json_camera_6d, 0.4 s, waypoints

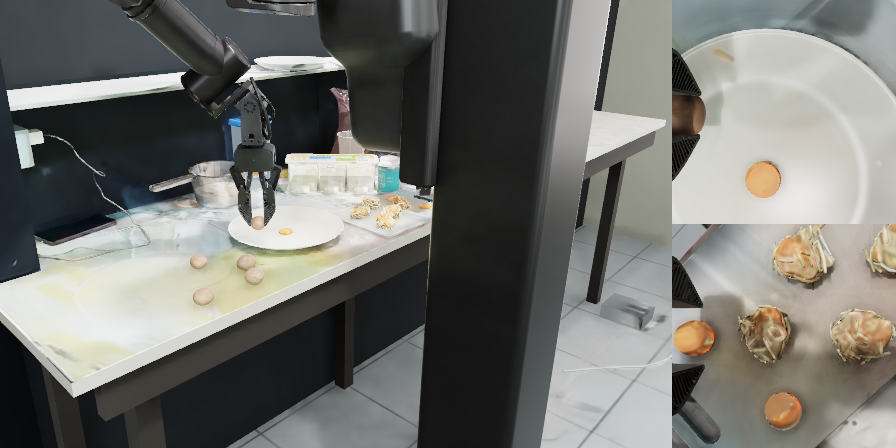R 216 -88 1497, 0 93 37, -2 -37 93, 40. L -167 -11 1288, 0 93 36, 100 0 2, 27. Camera 517, 1 -93 -36
{"right": {"position": [0.216, -0.088, 1.497], "rotation": [-1.000, 0.008, -0.023, -0.025, -0.366, 0.930], "gripper": 0.040}, "left": {"position": [-0.167, -0.011, 1.288], "rotation": [-0.016, -0.362, 0.932, 1.000, -0.002, 0.017], "gripper": 0.027}}

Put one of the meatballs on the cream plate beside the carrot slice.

{"right": {"position": [0.226, -0.087, 1.499], "rotation": [-1.000, 0.007, -0.025, -0.026, -0.366, 0.930], "gripper": 0.041}, "left": {"position": [-0.165, -0.011, 1.287], "rotation": [-0.022, -0.363, 0.932, 1.000, -0.003, 0.023], "gripper": 0.020}}
